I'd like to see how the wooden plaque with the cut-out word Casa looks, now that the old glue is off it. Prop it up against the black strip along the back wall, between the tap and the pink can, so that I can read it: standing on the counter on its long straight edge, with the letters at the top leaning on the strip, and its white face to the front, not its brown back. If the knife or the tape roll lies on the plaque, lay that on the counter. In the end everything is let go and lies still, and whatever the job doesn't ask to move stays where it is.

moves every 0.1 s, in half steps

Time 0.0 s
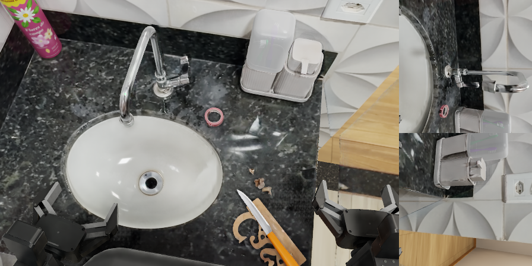C569 R575663294506529596600501493107e558643157 L457663290532529590594500466107e417618162

R494504498497498508500
R488508499493498514500
R484510499490498525500e526504506
R476512498486496533500e535506512
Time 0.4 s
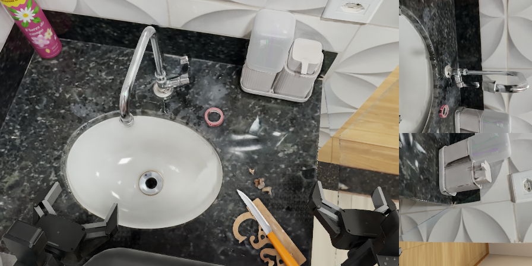C569 R571666294499536593599516495107e560644158 L457663290532529590594500466107e417618162

R476514496478490525483
R474514496475488524483
R476506498475484514466e551524547
R478508495472480506476e568524558
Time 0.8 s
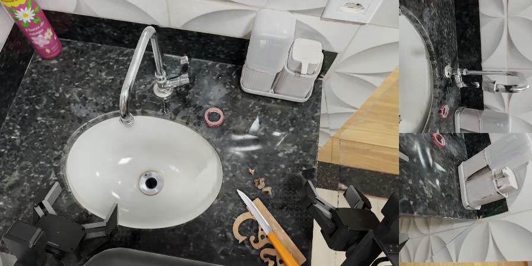C569 R564670291483553583595531500079e567648165 L457663290532529590594500466107e417618162

R482504495476474494468
R486502497479472489480
R486500495481472487475e571512576
R486500495481472485484e567508580
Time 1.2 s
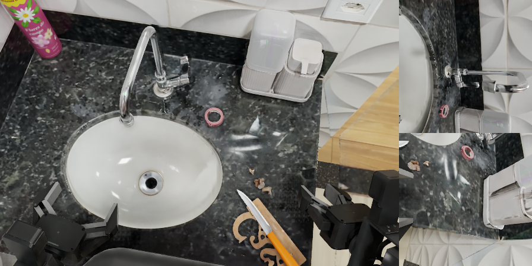C569 R559672288471568568596526514047e580651179 L457663290532529590594500466107e417618162

R487504489479470481490
R483504491481470483500
R485504487481472481500
R487510479477472479500e607444571
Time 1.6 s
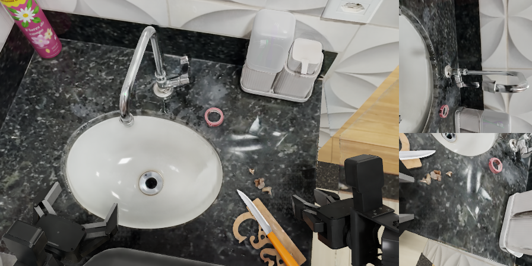C569 R555673284468581550594518531041e596647194 L457663290532529590594500466107e417618162

R486510475475474480500e611424573
R486512471475476478500
R488512463474476476500
R488508463474478476500e562418586
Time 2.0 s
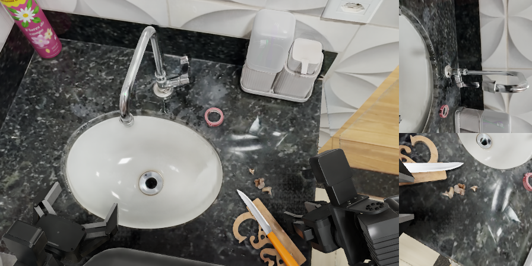C569 R551675277474592529589512543041e613633209 L457663290532529590594500466107e417618162

R489506461474480476500e544424587
R496504462476480475500
R497502478487486483500
R495502484491492487500
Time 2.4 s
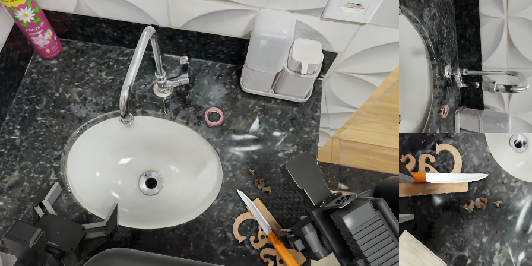C569 R550676270486598513585505552041e618623222 L457663290532529590594500466107e417618162

R493502480489494487500e507466544
R493502480487492487500e507462546
R501498486491492487500
R499500490493496490500
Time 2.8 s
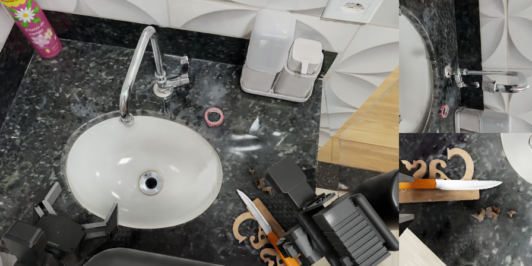C569 R549677266494600505583502555041e618618230 L457663290532529590594500466107e417618162

R495500488494496492500
R495500488494496492500e502472530
R495500486494496492500e502466534
R504498494497496492500
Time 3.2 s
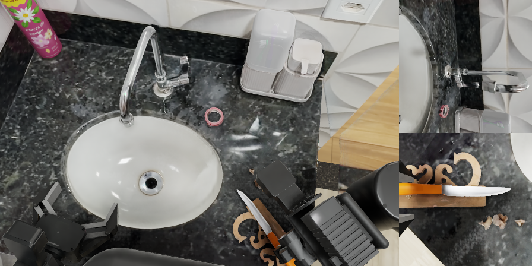C569 R548677264499600500582500557041e618615234 L457663290532529590594500466107e417618162

R500498498
R498500500
hold
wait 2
R488512499500504500500
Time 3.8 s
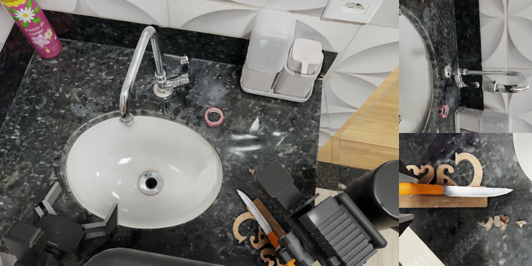C569 R548677264500600500582500557041e617615236 L457663290532529590594500466107e417618162

R478522499500506500500
R476526496498506500500
R484518497e497488518
R492516497e503476518
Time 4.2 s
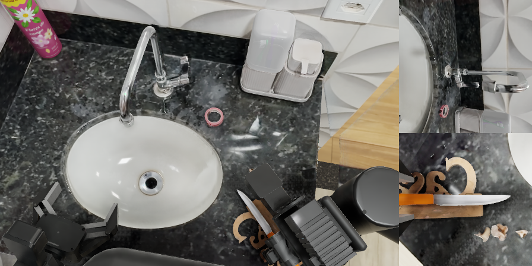C569 R544681263500600499584501554041e616616237 L457663290532529590594500466107e417618162

R502512504
R502514500
R500514500
R500516498e503480512
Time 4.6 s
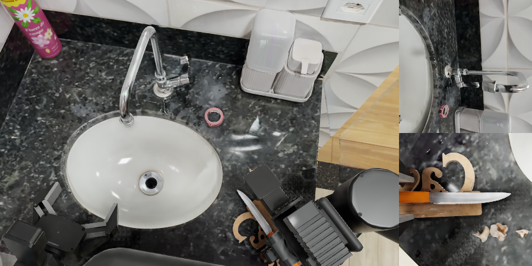C569 R544684264500600500584500554041e616615239 L457663290532529590594500466107e417618162

R500516498e505476514
R504508504
R502504500500500500466
R500500500500502500466
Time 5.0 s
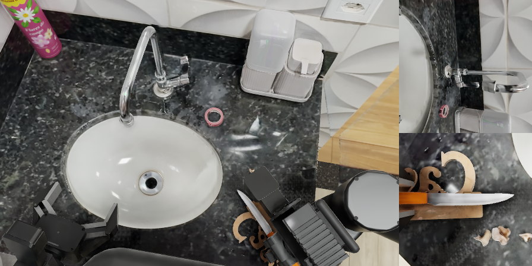C569 R544686264500600500584500554024e616612240 L457663290532529590594500466107e417618162

R500500500500502500477
R500500500500500500491
R500500498500500500491
R500500498500500500491
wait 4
R502478502
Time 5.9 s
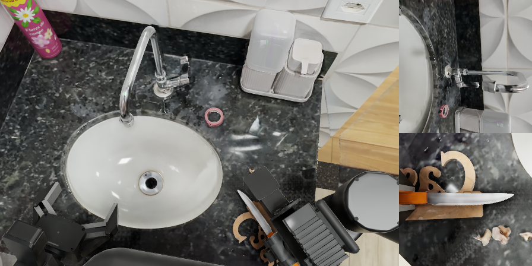C569 R544685263500600499584500554017e616612240 L457663290532529590594500466107e417618162

R502456502
R506456534502508500490
R512466561502518500490e501458522
R514476567502520500490e502456524
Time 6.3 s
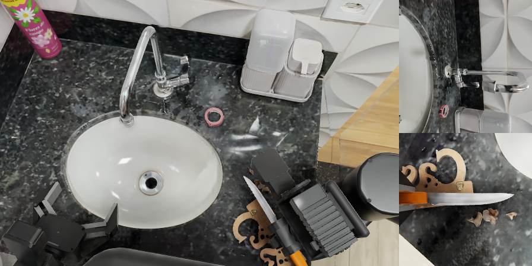C569 R545678269500600499588501547017e617607242 L457663290532529590594500466107e417618162

R516486569502520500490
R517494571502522500490
R515498573502522500490
R513496575502522500490
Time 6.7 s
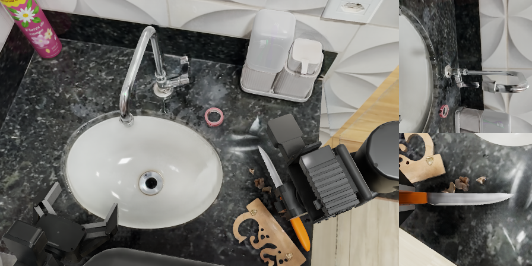C569 R549678283500600500594500533017e616603246 L457663290532529590594500466107e417618162

R515496575500522500490e486478529
R515496573500522500490e486476529
R516504569502520498490
R512514557502518500490
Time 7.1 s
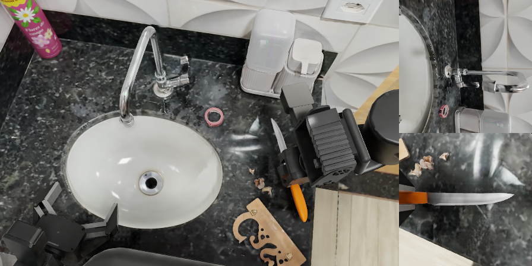C569 R552678297500600500598500519017e613601251 L457663290532529590594500466107e417618162

R509516546500514500490
R506512530500510500490
R501516514
R498522504
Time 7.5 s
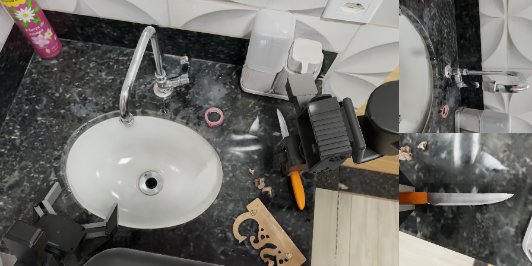C569 R553681302500600500599500513017e611602253 L457663290532529590594500466107e417618162

R496522500
R498518500
R498514500
R500514500
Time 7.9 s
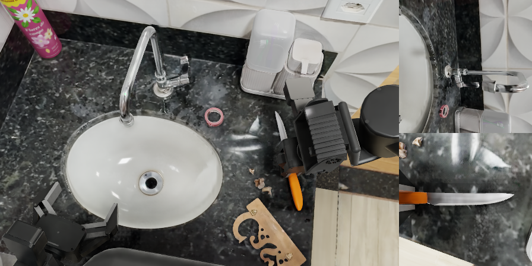C569 R553685302500600500599500513017e610603253 L457663290532529590594500466107e417618162

R498514500
R498512500
R498510500
R500506500500500500520
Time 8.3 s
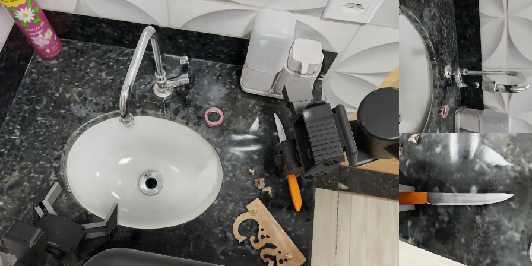C569 R553687302500600500599500513018e610604253 L457663290532529590594500466107e417618162

R500504500500500500520
R498502500500500500516
R498500500500500500505
hold
